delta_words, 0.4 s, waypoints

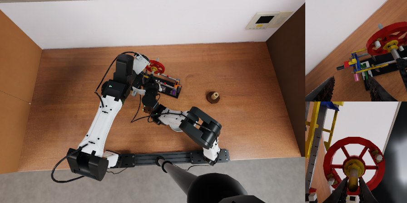R -2 748 384, 6 3 100, -8 -100 3, 12. L -79 654 389, 16 62 77, 77 41 -49, 40. Camera 949, 0 95 31, 100 0 0

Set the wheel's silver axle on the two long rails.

R left 1 down 42 cw 3 tipright 2 close 12 L down 3 tipnear 1 close 1
